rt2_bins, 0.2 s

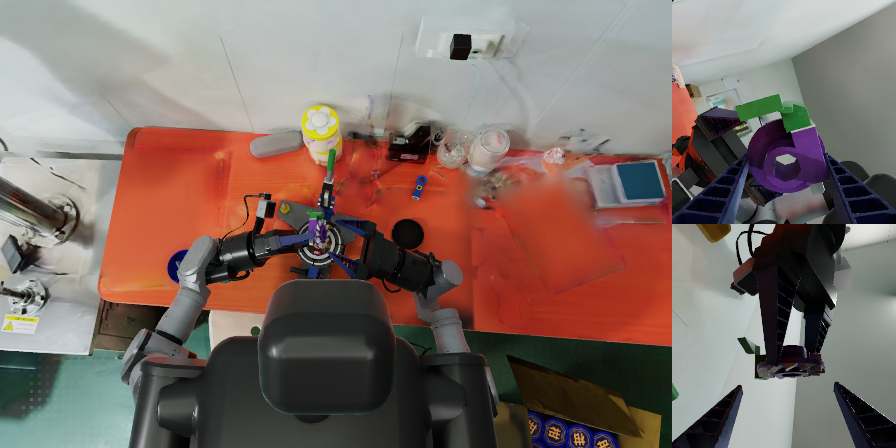R 320 -37 283, 29 88 38, -95 22 23, 80. L 325 0 293, 13 -90 42, -25 38 89, 65. Camera 41 -34 1244, 31 0 -95, -1 -100 0

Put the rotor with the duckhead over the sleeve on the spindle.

0 129 131 130 128 128 128 58 128 128 128 128 128 128 195
